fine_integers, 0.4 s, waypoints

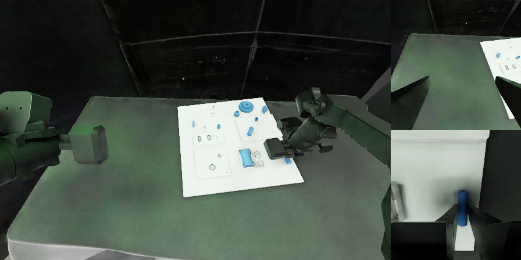R 437 -282 25, 3 1 -100, 18 -98 0, 12. L 350 252 267, 75 1 -67, 2 -100 1, 86. Camera 175 -7 540, 57 6 -82, 5 -100 -4
43719,-28250,2520,-31252,-2861,-548,1171,35032,25233,26679,-28669,-253,-12814,8600

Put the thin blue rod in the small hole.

43413,-25425,4775,-31245,-2845,-502,0,35030,25233,26682,-28661,-265,-12840,8600
